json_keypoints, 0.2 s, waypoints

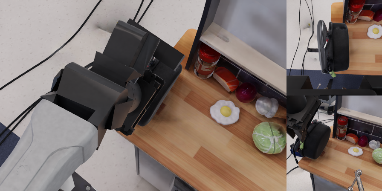R 198 51 142, 40 11 -91, 7 -99 -9, 29. Camera 66 -108 785, 27 22 -94, 63 -77 0
{"arm": {"points": [149.5, 37.8, 251.3, 195.9, 74.8, 144.2, 199.4, 26.5, 140.0]}}

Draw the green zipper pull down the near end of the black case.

{"arm": {"points": [149.6, 38.2, 249.8, 194.0, 75.9, 142.2, 197.8, 27.8, 137.8]}}
